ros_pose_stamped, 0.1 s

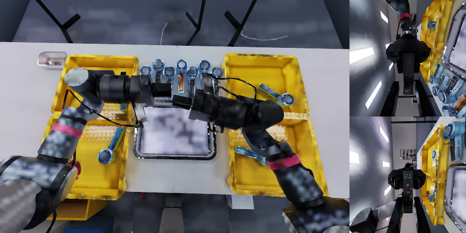R 302 -6 231, 22 98 0, -1 0 -100, 19. L 335 13 234, 1 -100 -1, 0 1 -100, 29. Camera 137 -11 622, 28 1 -96, 3 -100 0
right_pose: {position: {x: 0.3020, y: -0.0058, z: 0.2314}, orientation: {x: -0.702, y: 0.080, z: -0.075, w: 0.704}}
right_gripper: {position: 0.0186}
left_pose: {position: {x: 0.3345, y: 0.0133, z: 0.2341}, orientation: {x: -0.003, y: 0.709, z: -0.705, w: 0.004}}
left_gripper: {position: 0.0290}

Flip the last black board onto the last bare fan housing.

right_pose: {position: {x: 0.3020, y: -0.0083, z: 0.2313}, orientation: {x: -0.702, y: 0.080, z: -0.076, w: 0.704}}
right_gripper: {position: 0.0000}
left_pose: {position: {x: 0.3344, y: 0.0186, z: 0.2333}, orientation: {x: -0.006, y: 0.710, z: -0.704, w: 0.003}}
left_gripper: {position: 0.0291}
